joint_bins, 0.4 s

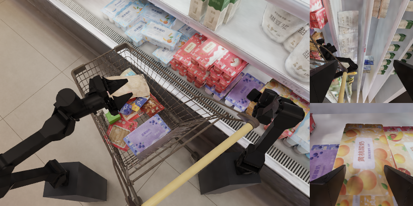R joints -26 114 30 48 19 13, 336 -626 162, 55 -63 -55, -75 -66 0, 59. L joints -46 66 53 18 22 -94, 224 73 555, 37 -93 7, 1 8 100, 86. Camera -151 3 1206, 44 -3 -90, -6 -100 0

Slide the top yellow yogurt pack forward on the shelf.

126 145 139 131 127 128 177 128 128 128 128 128 128 255
